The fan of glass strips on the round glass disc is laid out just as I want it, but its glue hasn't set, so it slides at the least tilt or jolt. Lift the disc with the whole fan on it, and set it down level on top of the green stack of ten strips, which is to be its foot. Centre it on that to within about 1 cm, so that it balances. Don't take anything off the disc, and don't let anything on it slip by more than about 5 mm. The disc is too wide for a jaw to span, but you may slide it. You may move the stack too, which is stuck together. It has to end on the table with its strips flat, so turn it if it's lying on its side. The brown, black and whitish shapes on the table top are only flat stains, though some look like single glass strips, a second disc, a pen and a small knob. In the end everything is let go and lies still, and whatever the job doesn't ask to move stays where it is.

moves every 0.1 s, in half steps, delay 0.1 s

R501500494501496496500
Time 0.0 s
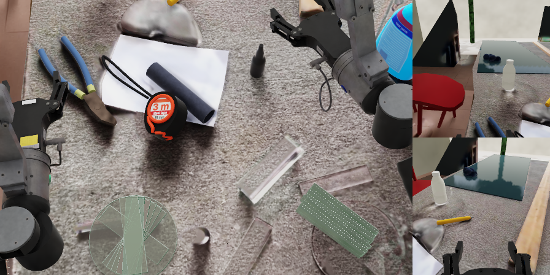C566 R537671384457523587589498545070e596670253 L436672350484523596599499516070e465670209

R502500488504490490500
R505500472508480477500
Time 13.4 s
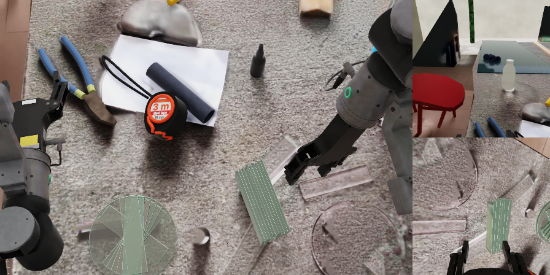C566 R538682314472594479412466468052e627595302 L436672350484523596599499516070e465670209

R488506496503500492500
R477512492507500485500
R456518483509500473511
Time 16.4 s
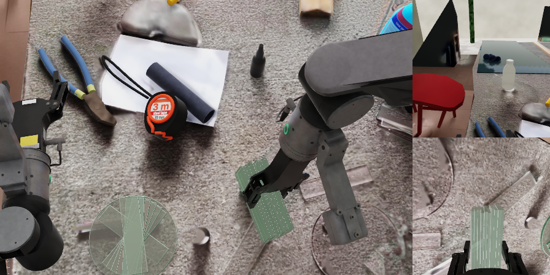C566 R525695309469593479412464469047e614595310 L436672350484523596599499516070e465670209

R510496502487502532490
R510496504486502534490
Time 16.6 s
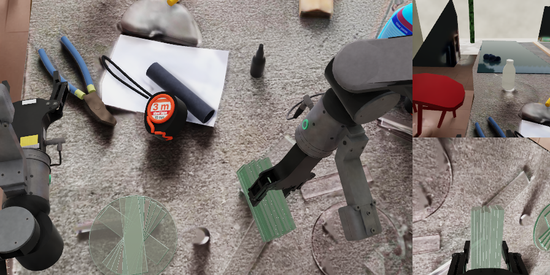C566 R526695309461589476416455470047e618597308 L436672350484523596599499516070e465670209

R511498508488502535490
R511500506488502535490
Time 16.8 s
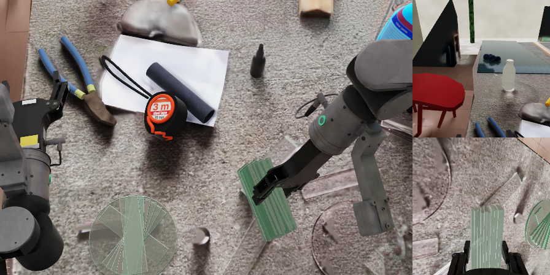C566 R527694310448580471424441472047e624601304 L436672350484523596599499516070e465670209

R511504506486504534490
R511506506487504532490
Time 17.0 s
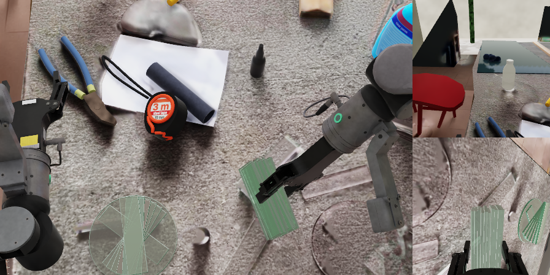C566 R527694310440574469430433475047e627603302 L436672350484523596599499516070e465670209

R513508506489502533490
R512506504489502533490
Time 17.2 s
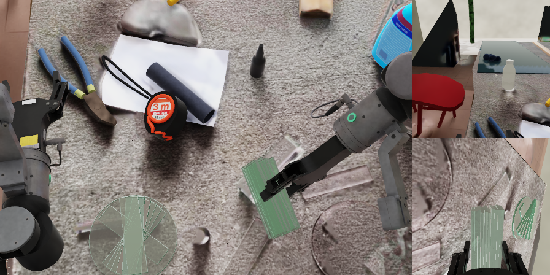C566 R528695310432565466439424477047e629606300 L436672350484523596599499516070e465670209

R510508504488502524490
R506510503491502517490
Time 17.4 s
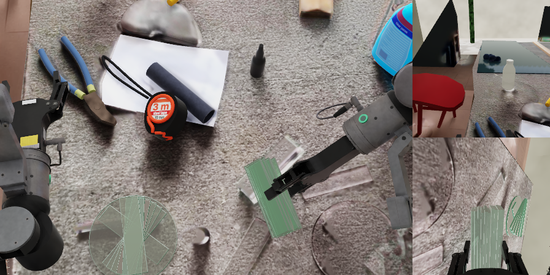C566 R530696310426557464447418481047e629609300 L436672350484523596599499516070e465670209

R501510504496502512490e498522498
R498508502496502510490e498520498
